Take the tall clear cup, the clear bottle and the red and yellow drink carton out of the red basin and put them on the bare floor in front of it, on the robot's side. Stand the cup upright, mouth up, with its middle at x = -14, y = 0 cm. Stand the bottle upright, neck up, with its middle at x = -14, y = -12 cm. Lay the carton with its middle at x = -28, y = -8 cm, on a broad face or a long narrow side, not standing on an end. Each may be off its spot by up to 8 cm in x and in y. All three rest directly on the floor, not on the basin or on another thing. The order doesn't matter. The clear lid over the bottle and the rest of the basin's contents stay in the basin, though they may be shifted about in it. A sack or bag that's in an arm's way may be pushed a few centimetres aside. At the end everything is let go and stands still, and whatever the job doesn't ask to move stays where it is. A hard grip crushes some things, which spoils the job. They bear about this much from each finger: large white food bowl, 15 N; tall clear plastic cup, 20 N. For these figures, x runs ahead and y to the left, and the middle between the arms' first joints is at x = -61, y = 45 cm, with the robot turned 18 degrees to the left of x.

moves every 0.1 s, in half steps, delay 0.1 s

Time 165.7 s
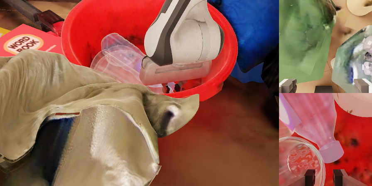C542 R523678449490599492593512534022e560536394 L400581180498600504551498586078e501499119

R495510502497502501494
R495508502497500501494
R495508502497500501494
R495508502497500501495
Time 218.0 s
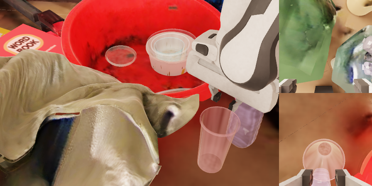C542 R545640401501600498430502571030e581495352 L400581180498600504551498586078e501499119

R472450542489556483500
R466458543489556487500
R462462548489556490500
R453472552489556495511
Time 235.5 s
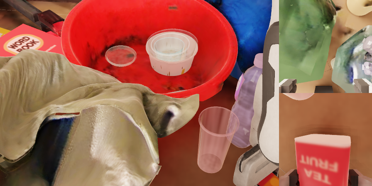C542 R574687378506597477578510562057e568534396 L400581180498600504551498586078e501499119

R499494502
R499494502
R499494502500500500521
R499494502500500500521
R497494501500500500512
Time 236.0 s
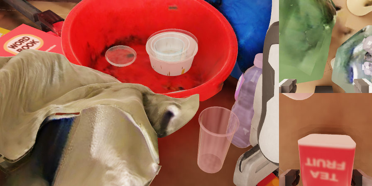C542 R574687379506597477578510562080e569534396 L400581180498600504551498586078e501499119

R497496501
R498496499
R499498497
R500498496
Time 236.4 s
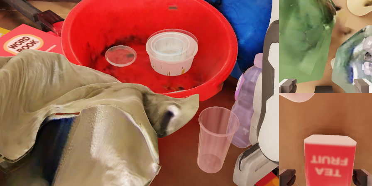C542 R574686379506597477578510562077e569533395 L400581180498600504551498586078e501499119

R500498496
R500466496498498495500
R502432496497496487500
R501400498498496483500
R498378499497494480500
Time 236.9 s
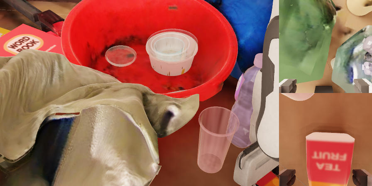C542 R574682379510596474578508562077e569526390 L400581180498600504551498586078e501499119

R497366496499494479500
R498366495499496479500
R498402495503500486500
R498440495505502491500
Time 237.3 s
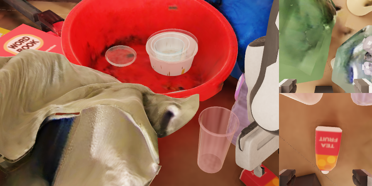C542 R574664379521594472576502565077e572509375 L400581180498600504551498586078e501499119

R501474494
R504496493
R505506496
R503506499
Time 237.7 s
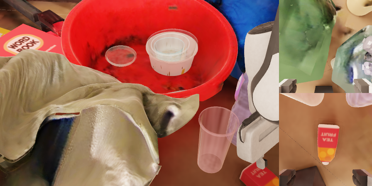C542 R574660378522594473577501564077e574503367 L400581180498600504551498586078e501499119

R499506502
R497506501
R497506501
R499506502
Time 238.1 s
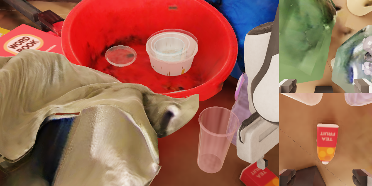C542 R574660378523594474577499564077e573503367 L400581180498600504551498586078e501499119

R501506503
R502506501
R502506501
R500506500
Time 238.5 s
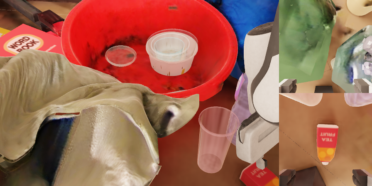C542 R574661379522594474577499563077e573504367 L400581180498600504551498586078e501499119

hold
hold
hold
R500500504
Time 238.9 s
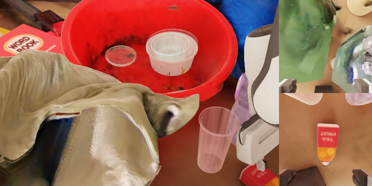C542 R574661378522594474577499563077e572504368 L400581180498600504551498586078e501499119

R500500504
R500500504
R500500504
hold
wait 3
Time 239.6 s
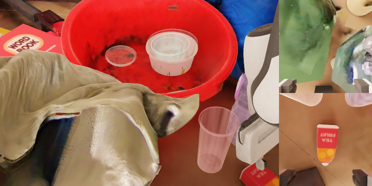C542 R574661379522594474577499564077e572504368 L400581180498600504551498586078e501499119

hold
hold
hold
hold
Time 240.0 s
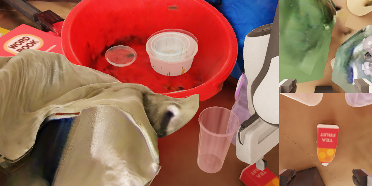C542 R574661379522594474577499564077e572504368 L400581180498600504551498586078e501499119

done
